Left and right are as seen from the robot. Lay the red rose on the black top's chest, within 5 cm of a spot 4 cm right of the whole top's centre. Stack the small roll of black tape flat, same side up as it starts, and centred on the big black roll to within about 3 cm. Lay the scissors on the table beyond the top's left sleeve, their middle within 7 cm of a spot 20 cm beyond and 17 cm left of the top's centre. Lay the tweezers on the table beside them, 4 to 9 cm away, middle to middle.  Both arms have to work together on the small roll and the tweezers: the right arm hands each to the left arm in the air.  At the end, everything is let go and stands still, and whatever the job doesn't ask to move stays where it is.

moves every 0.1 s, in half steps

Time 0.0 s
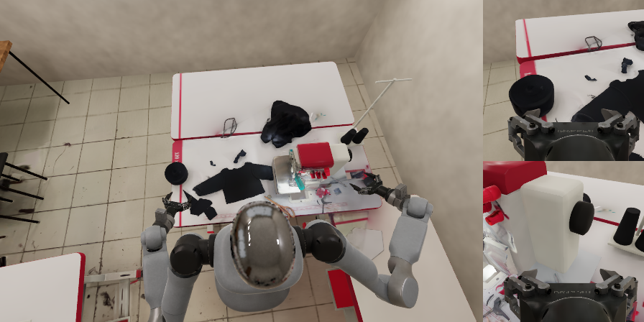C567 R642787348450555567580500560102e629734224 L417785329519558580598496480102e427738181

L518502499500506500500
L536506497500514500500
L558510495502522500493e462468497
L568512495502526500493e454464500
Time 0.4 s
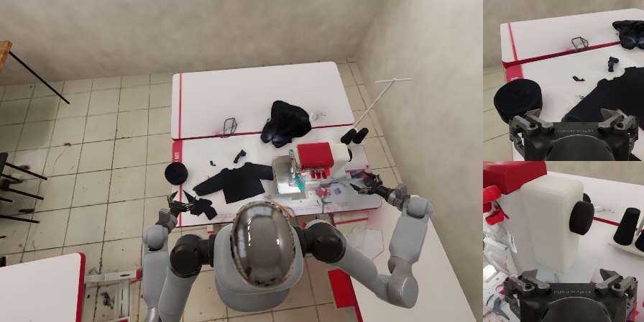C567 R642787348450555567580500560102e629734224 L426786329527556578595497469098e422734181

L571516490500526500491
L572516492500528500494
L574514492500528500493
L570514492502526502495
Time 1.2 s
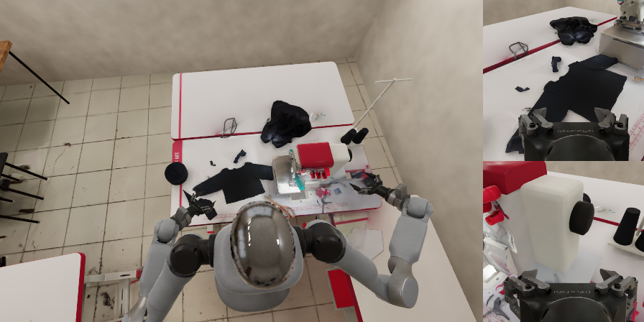C567 R642787348450555567580500560102e629734224 L455791325555556563576499435081e405732189

L570512494502528500492
L570512494502528500495
L570514492500528502493
L572512494502528502495
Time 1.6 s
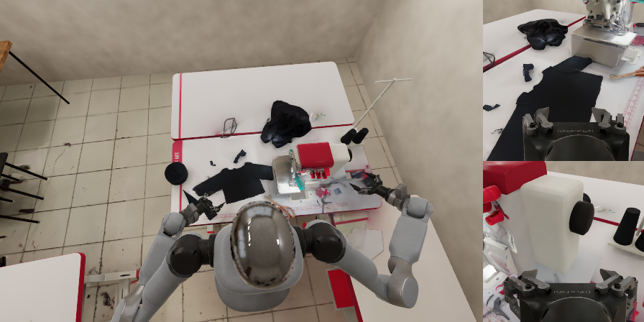C567 R642787348450555567580500560102e629734224 L470793324566555551561501421073e396735199

L570514492502526500493
L570514492500526500495
L570512492500528500492
L570514494502528500494
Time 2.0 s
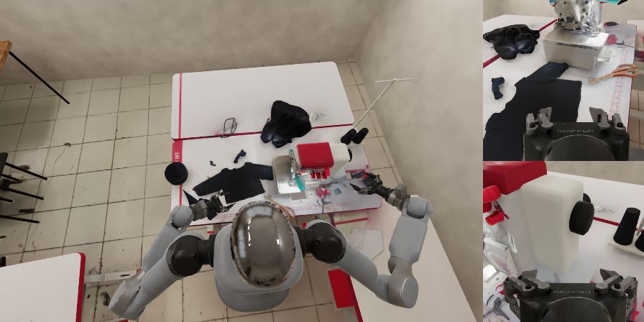C567 R642787348450555567580500560102e629734224 L482795323574555540547501412066e390740210

L568516495502528502492
L568514493500528502495
L568514493500526500493
L568516495502526500495
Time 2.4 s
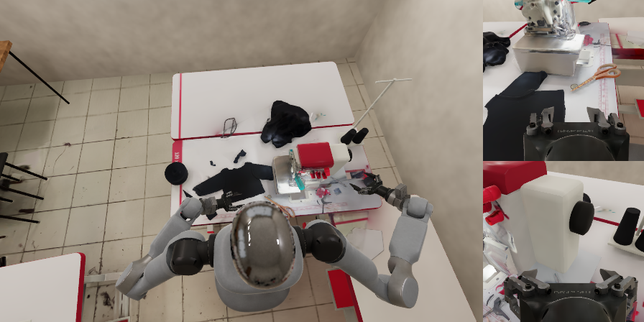C567 R642787348450555567580500560102e629734224 L496797321580555525528503404057e388749225

L570516494502526500493
L570514494500526502495
L570516494500528502493
L570516496502528500500
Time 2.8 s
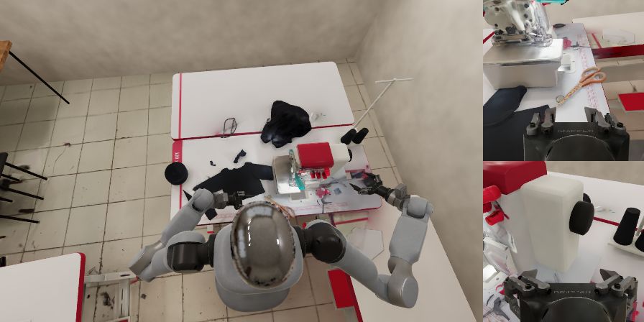C567 R642787348450555567580500560102e629734224 L511800319583555510509504400049e393760240

L568520499502526500494
L568520497500526500500
L566522497500528500500
L566524499502528502500
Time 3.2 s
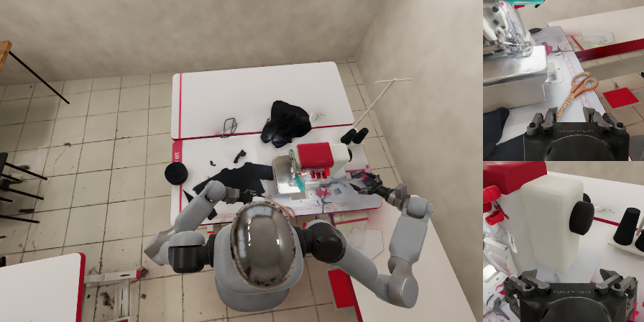C567 R642787348450555567580500560102e629734224 L526804318583555492486506401044e403769257

L560526501502524502500
L550522498500520500500
L538520499500516502500
L520514500500510502500
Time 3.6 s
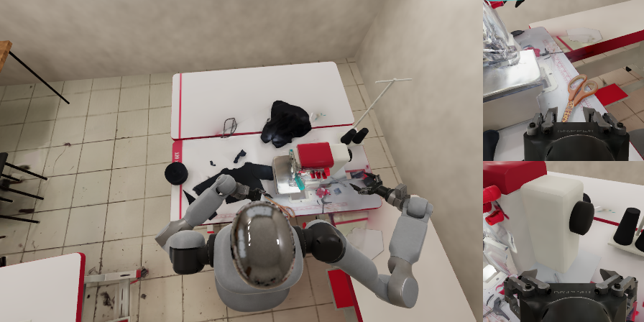C567 R642787348450555567580500560102e629734224 L535808318581556481473507404044e411773268

L518510501500508500500
L518512499500508500500
L522510498500508500500
L516510499500508500500
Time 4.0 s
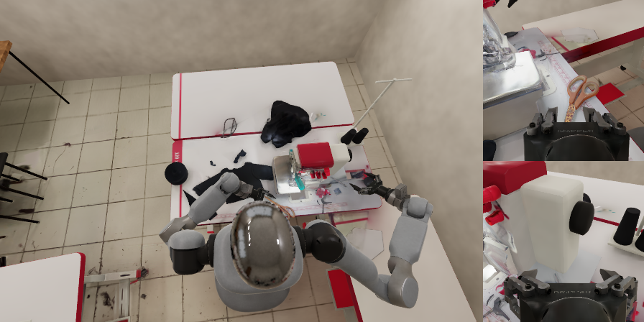C567 R642787348450555567580500560102e629734224 L539810318580556477468507405044e414774272

L514508501500506500500
L510508501500504502500
L512508499500506500500e502494522
L512506499e500494524
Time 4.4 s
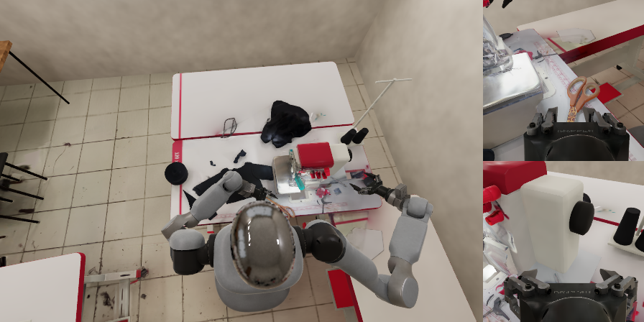C567 R642787348450555567580500560102e629734224 L541811318579556474465507407044e416774275

L508508501500504502500
L504506498
hold
hold
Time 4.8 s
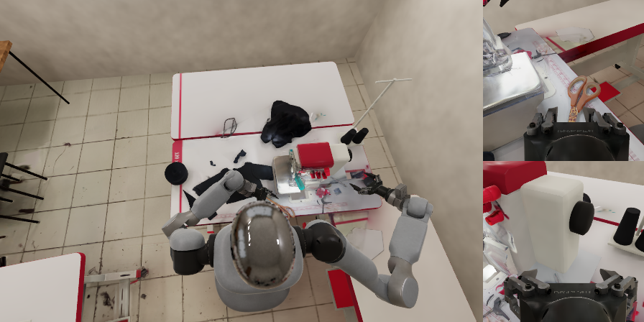C567 R642787348450555567580500560102e629734224 L542811318578557473463507407044e416773277

hold
L504504496498502500500
L507506493496504500500
L509506493496504502500
L508502495
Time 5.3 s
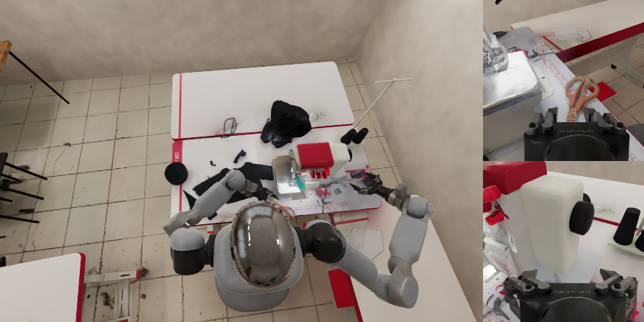C567 R642787348450555567580500560102e629734224 L543812317577557471461505408044e418773279

L506502496498504500500
L506506496496504500500e500492520
L510506495496504502500e500492524
L504506498
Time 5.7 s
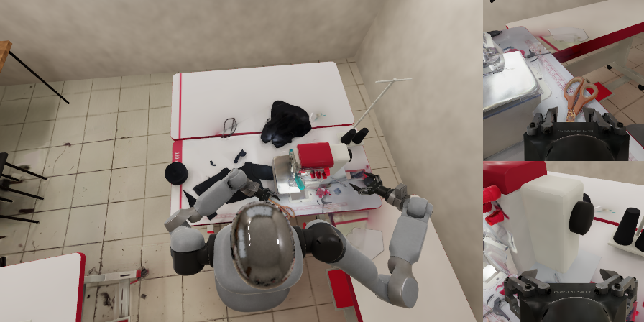C567 R642787348450555567580500560102e629734224 L545813316576557467459502409044e418773282

L506504496496502500500
L507506491496504500500
L509506493496504502500
L506504496e498492520
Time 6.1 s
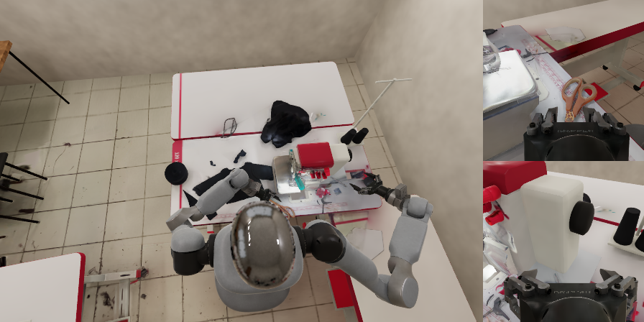C567 R642787348450555567580500560102e629734224 L546814315574557465457500410044e420773283

L506504496496502500500e496490520
L502508496496504502500
L506510496
L508504495498502500500
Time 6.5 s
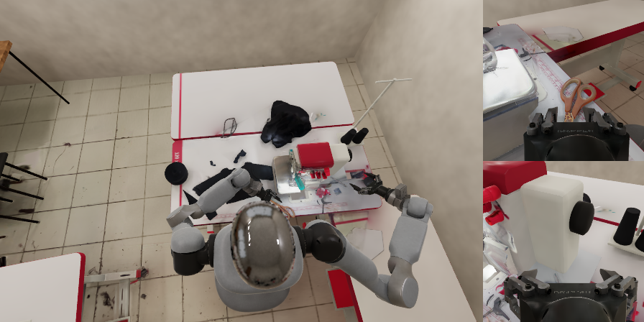C567 R642787348450555567580500560102e629734224 L547815314573557462455497411044e420771287

L504508498
L502510500e497492512
L502510498e495492514
L498510500
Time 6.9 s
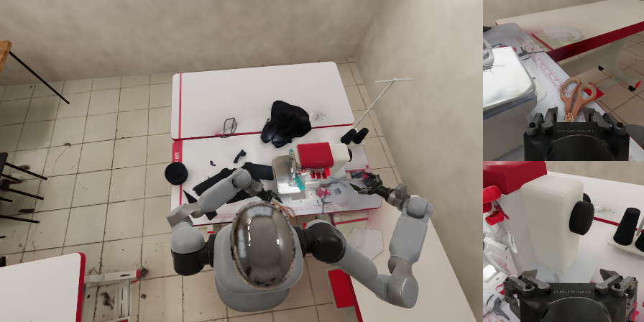C567 R642787348450555567580500560102e629734224 L548817313573556461455497411044e420771288

L498508500
L498506502
L498506502
L500506500
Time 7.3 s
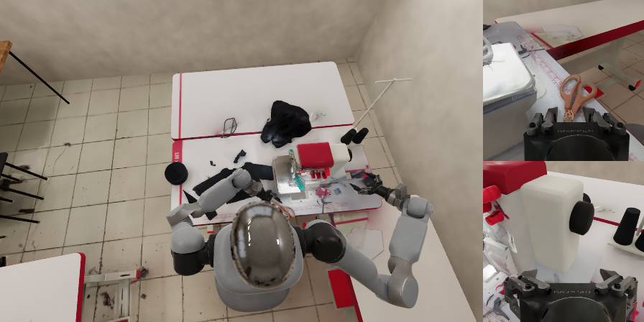C567 R642787348450555567580500560102e629734224 L548818314573557461455497411044e420771288

L500506500
L500508500e499496508
L500510500e499494510
L500500500
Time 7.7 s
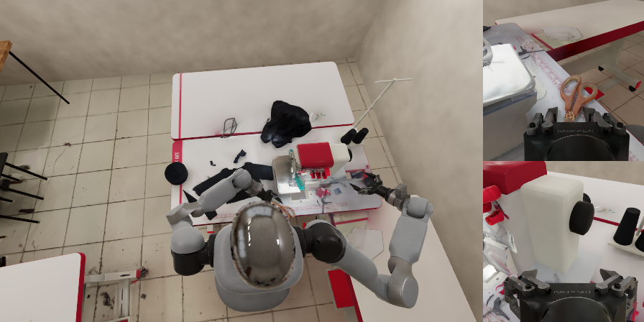C567 R642787348450555567580500560102e629734224 L548818313573556461455497411044e420770289

L500500500
hold
hold
L500500500500500498463
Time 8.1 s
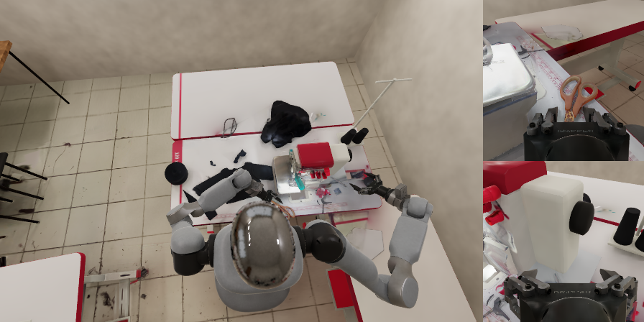C567 R642787348450555567580500560102e629734224 L548818313573556461455497411038e420770289

L500500500500500498463
L496486498500500500475
L492472495500500500483
L481446489500502498483
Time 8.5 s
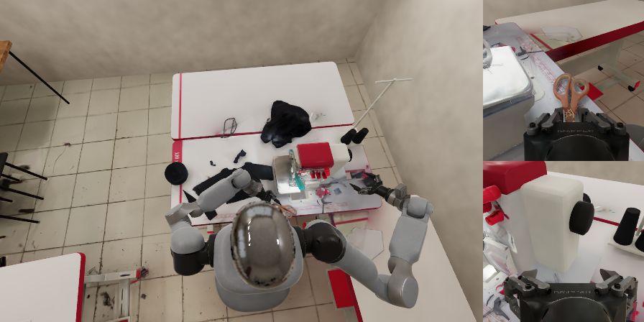C567 R642787348450555567580500560102e629734224 L547815312573556461455496411024e418769289

L473428486500500498483
L483450493
L500476494
L504494496
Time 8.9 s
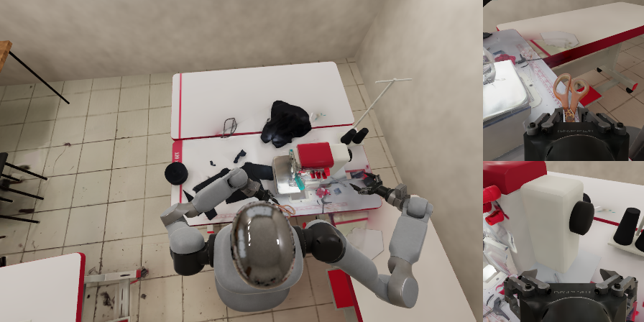C567 R642787348450555567580500560102e629734224 L544808311573556462455497411024e414768289

L502496498
L502496498
L502496498
L502496498
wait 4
L484496499500498500490
L468494497500494500490
L446494498502490500490
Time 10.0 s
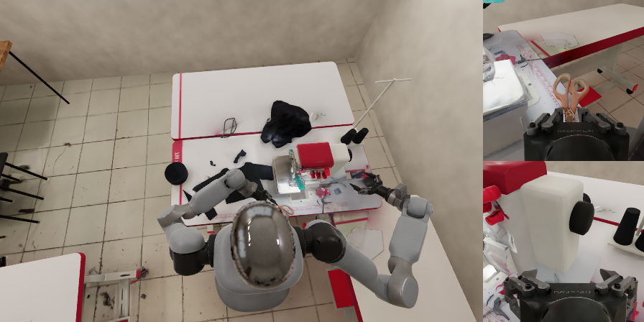C567 R642787348450555567580500560102e629734224 L541807311574556462456497410024e411767286

Re508482497 L437490495500488500490
Re510478497 L431488495500488500490
R500504498 L434488497502488500490
L434490503502486500490
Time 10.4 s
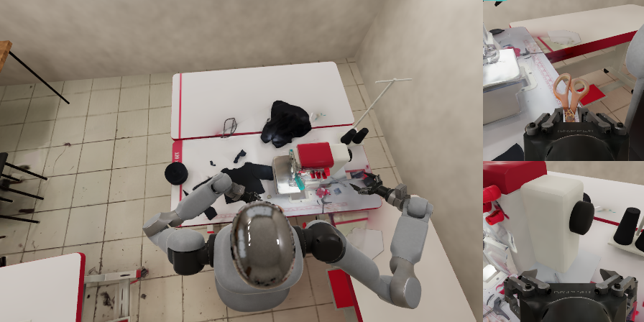C567 R642787348450555567580500560102e630732224 L526805310577556470466497406024e397761275

L434490505500486500490
L433492513500486500490
Re508480497 L433494521500486500490
Re508480497 L436496531500484502490
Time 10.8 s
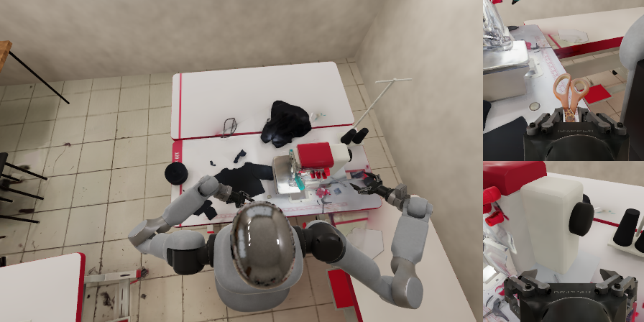C567 R642786348450554567580500560102e631731223 L514803312580555477474497404024e388755267

L439498537502484502490e473476466
L445498542502486500490e482482473
L447500544500486500490
L448504554500486502490
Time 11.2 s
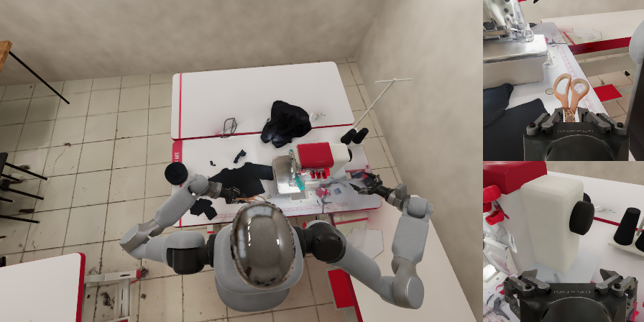C567 R642787348450555567580500560102e631730223 L502802321582555486485497401024e383750262

L450506558500486502490
Re506484498 L453506560500486502490
Re506484498 L451506562500486502490
L451504562500486502490
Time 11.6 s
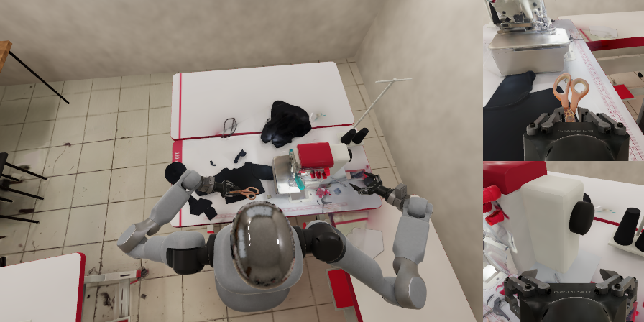C567 R642787348450555567580500560102e632728223 L493802332583555494494497400024e382748262

L451504562500486502490
L453504562500486500490e504504502
L453504562500486500490e506506502
R510504499496504498500 L455504560500486500490
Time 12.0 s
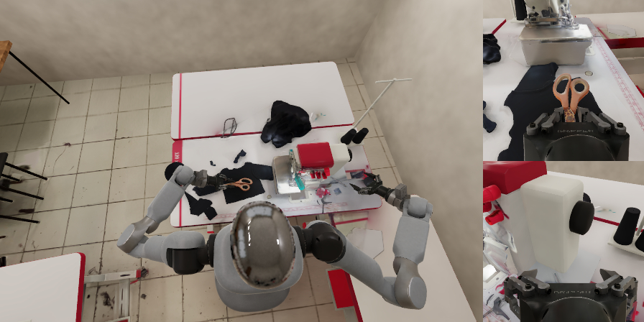C567 R642787348450555567580500559102e632728223 L485803344583555501503497400024e382748263

R520510498492510497500 L454504558500486502490
R530514498488516495500 L453502562500486502490
R534518495484518495500 L453502562498486500490
R538518495484518495494 L453504562498486500490
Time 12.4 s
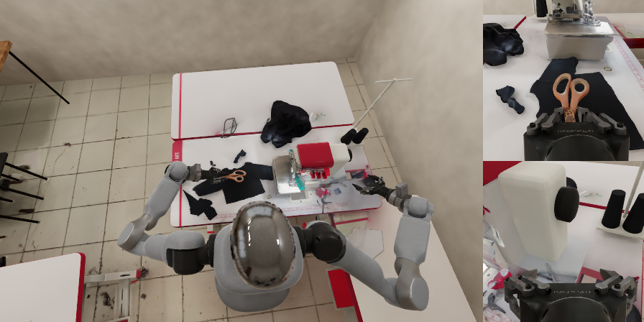C567 R649791347460563566587504549102e633726223 L476803356583556508512497401024e382748265

R538518497484518495494 L453504562500486500490
R538518497483518493493 L455502560500486500490
R538518497483518493500 L453502560500486502490
R538516497484518495500 L453502560500486502490
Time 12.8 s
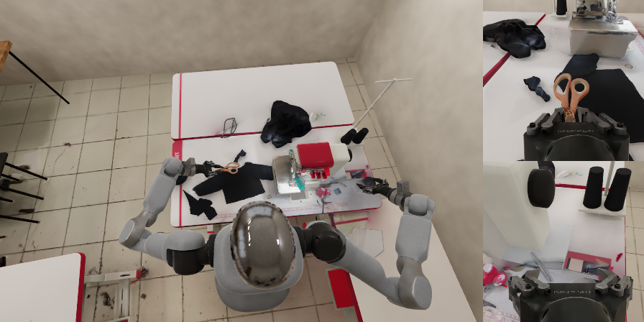C567 R657795346471573563593506536095e634724224 L468803367582556516521497402024e383749268

R538518497484516495500e515472511 L453502562500484500490e513514517
R540518497483518493500e517468513 L453502560500484500490e515514517
R540520493483518493500 L453504560498486500490
R538520495484518495494 L451506560498486502490
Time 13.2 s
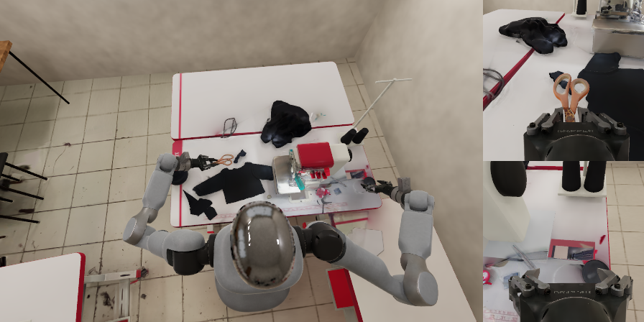C567 R665800345483581556597505522094e637719227 L459803379580555524530497405024e386751272

R538520497484518495494 L451508560500486502490
R538520499484518495493e522466528 L452514558500486500490
R538522499484518495500e527448534 L453516560500488500490
R540530495481518493500 L454530552500490502490
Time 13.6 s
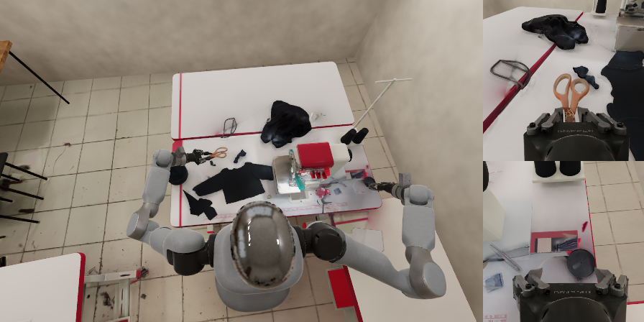C567 R673804345493587549600504508087e641713233 L451805390578555530538497408024e388752277

R538532497481518493500 L455540544498492502490
R532536501484514495500e527438562 L464554529
R531538506484512495500 L470558522
R525542510490508497500 L481546510
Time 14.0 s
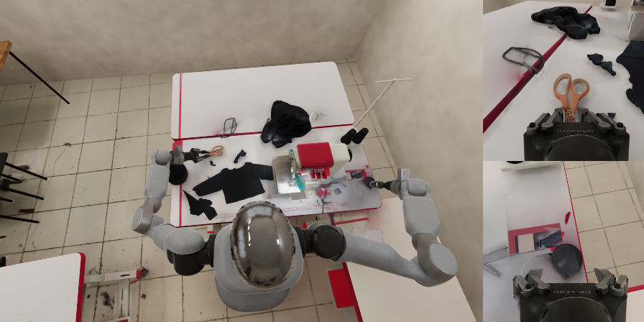C567 R679810346500591540600502497086e646703243 L446814396577555532540497408024e392753283

R515542517494504498500 L490530505
R511526507 L494512502500500500522
R502506504e503488516 L498504502500500500522
Re500490506 L496502502500498500518
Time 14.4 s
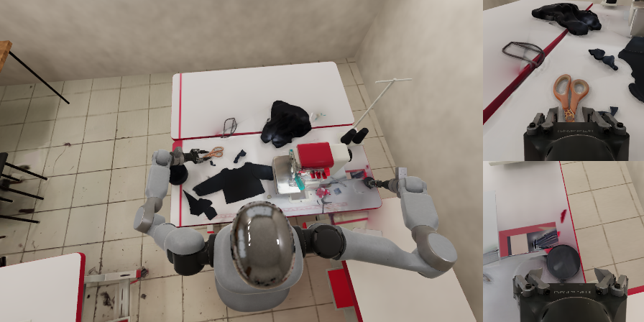C567 R681815347501593538600501495086e647701250 L445817396577555532540496409043e393754284

L498502502500498500505
hold
hold
hold
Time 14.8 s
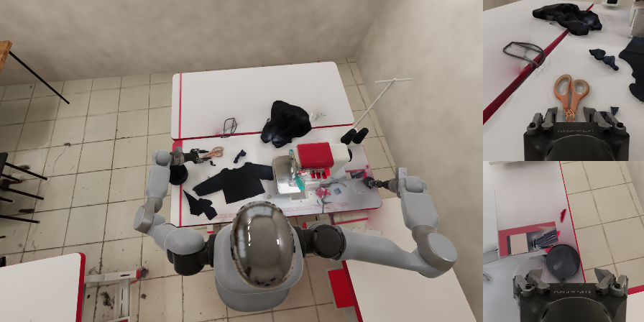C567 R681815347501593538600501495086e647701250 L445817396577555532541496409045e393754284

L498484500
L498466498
L499450492502502502506
L503450484502502502506
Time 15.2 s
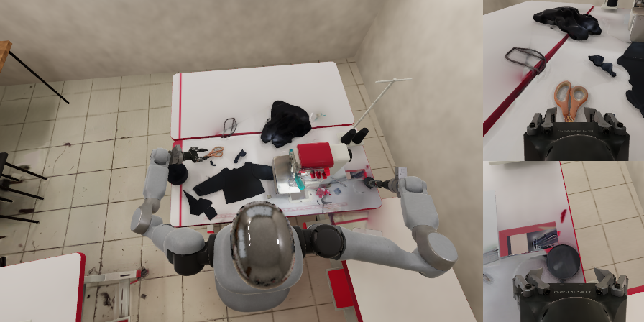C567 R681815348501593538600501495086e647701250 L445811395576556532541497409048e390752282

L507456483500502500505
Re500490506 L505476490
Re500488506 L503480490
L501482488
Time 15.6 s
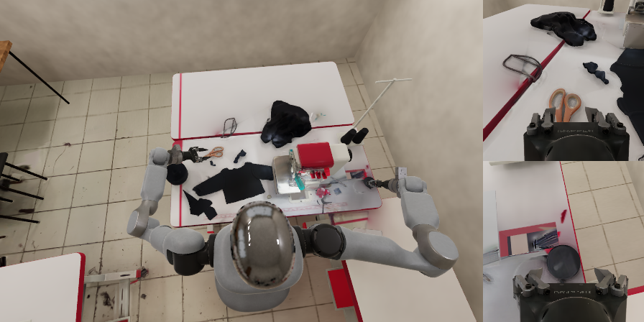C567 R681815348501593538600501495086e648700251 L446805393577556531540496409051e388751279

L501480490
L501484492
L501488492
L500486494
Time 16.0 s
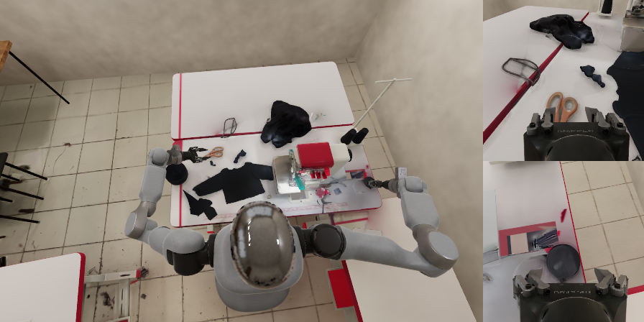C567 R681815347501593538600501495086e648699251 L446802391577556531540496408051e386750277

L500488494
L500488494
L500490494
L500494496
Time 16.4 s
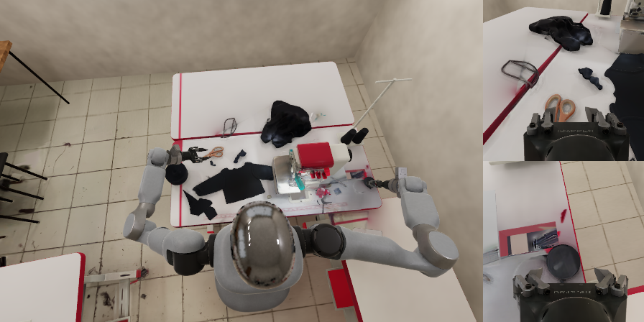C567 R681815348501593538600501495086e648699251 L447800390577556531540496408051e385749276

hold
hold
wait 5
R500504504
R499508508
